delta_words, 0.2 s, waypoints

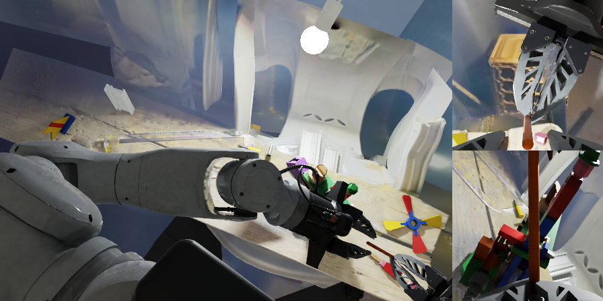R 319 741 42, -54 44 72, 59 -41 69, 5. L 246 686 71, 84 44 -31, -40 13 -91, 22. Camera 972, 0 94 33, 100 0 0

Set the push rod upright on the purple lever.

R right 0 tipaway 0 close 5 L right 3 down 2 tipaway 0 close 1
